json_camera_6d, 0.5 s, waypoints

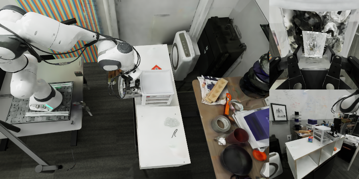R -42 -35 1085, 0 46 89, 5 89 -45, 56. Camera 1403, -1 -45 -89
{"arm": {"position": [-0.042, -0.035, 1.085], "rotation": [0.999, -0.048, 0.022, 0.053, 0.889, -0.455], "gripper": 0.056}}

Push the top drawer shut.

{"arm": {"position": [-0.044, -0.040, 1.073], "rotation": [0.999, -0.046, 0.019, 0.050, 0.892, -0.449], "gripper": 0.056}}
